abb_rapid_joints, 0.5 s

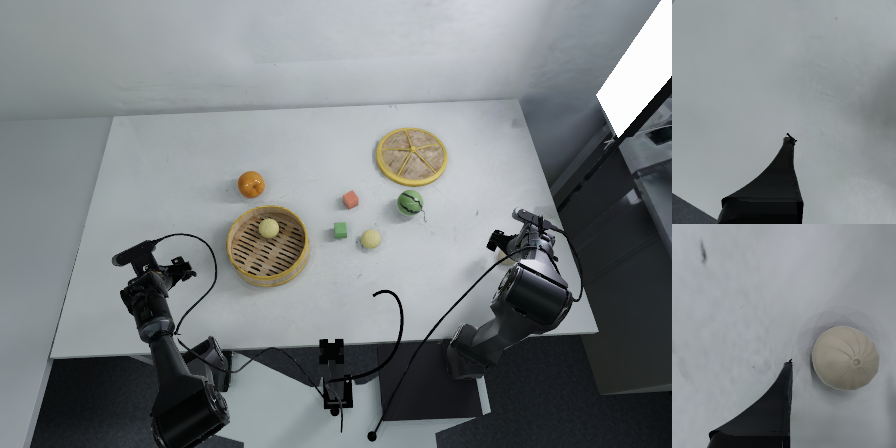R joints -35 87 -39 1 27 -2, 247 -473 56, 27 -19 -95, -56 -83 0, 85. L joints 31 50 -31 -5 43 5, 195 401 151, 47 24 -85, 45 -89 0, 75. Camera -163 -1 1053, 46 -1 -89, -5 -100 -1
T_ROB_R: MoveAbsJ [-34.8,87.3,-39.3,1.2,27.0,-2.0], vmax, fine, tool0;
T_ROB_R: g_MoveTo 84.8;
T_ROB_L: MoveAbsJ [30.7,49.8,-31.2,-4.7,42.8,5.4], vmax, fine, tool0;
T_ROB_L: g_MoveTo 74.6;

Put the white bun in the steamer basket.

T_ROB_R: MoveAbsJ [-34.9,94.7,-36.7,2.2,16.3,-3.0], vmax, fine, tool0;
T_ROB_R: g_MoveTo 84.5;
T_ROB_L: g_MoveTo 75.5;
